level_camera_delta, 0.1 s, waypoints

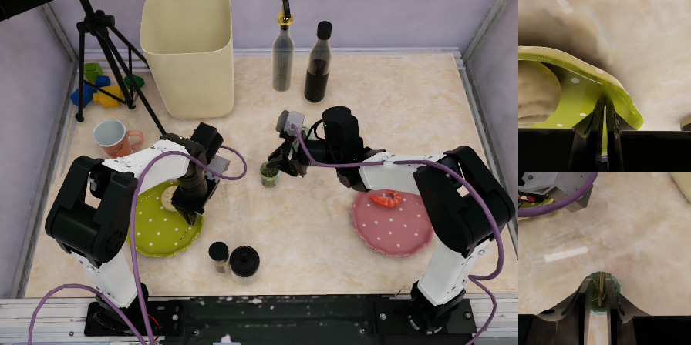R 17 848 491, -92 32 23, 25 2 97, 11. L -168 930 385, 0 100 0, 90 0 -45, 0. Camera 953, -1 88 48, 100 1 0

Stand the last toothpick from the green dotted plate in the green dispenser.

R543473482494498493539 L518434513511509493499
